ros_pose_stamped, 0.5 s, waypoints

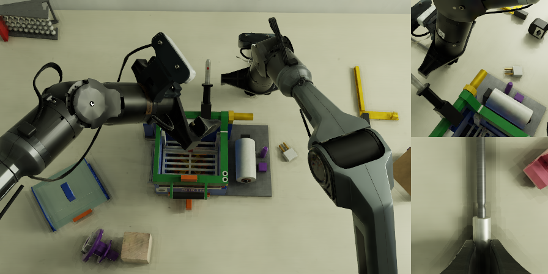R 509 -140 15, 25 -1 -97, -1 -100 0, 12. L 336 -2 257, 40 -66 -64, -84 -54 3, 99. Camera 3 2 849, 42 -3 -91, 0 -100 4
right_pose: {position: {x: 0.5089, y: -0.1404, z: 0.0149}, orientation: {x: 0.992, y: -0.004, z: 0.126, w: 0.002}}
right_gripper: {position: 0.0116}
left_pose: {position: {x: 0.3362, y: -0.0023, z: 0.2573}, orientation: {x: 0.797, y: -0.430, z: 0.366, w: 0.216}}
left_gripper: {position: 0.0986}

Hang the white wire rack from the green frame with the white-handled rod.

right_pose: {position: {x: 0.5063, y: -0.1404, z: 0.0596}, orientation: {x: 0.992, y: -0.004, z: 0.126, w: 0.003}}
right_gripper: {position: 0.0000}
left_pose: {position: {x: 0.3362, y: -0.0024, z: 0.2572}, orientation: {x: 0.797, y: -0.430, z: 0.366, w: 0.215}}
left_gripper: {position: 0.0998}
